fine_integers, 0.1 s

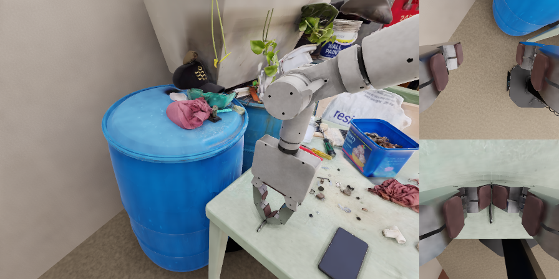R 446 -187 7, 1 0 -100, -73 -68 -1, 13. L 267 511 272, 30 -2 -96, 0 -100 2, 102. Base. Camera 56 -1 578, 83 0 -56, 0 -100 0
44640,-18741,674,-28783,12455,-181,1261,26665,51084,27160,30905,78,4665,10200,0,0,0

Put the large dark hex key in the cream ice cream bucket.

44718,-18537,658,-28771,12495,-195,1241,26668,51087,27161,30897,82,4685,10200,1,0,3
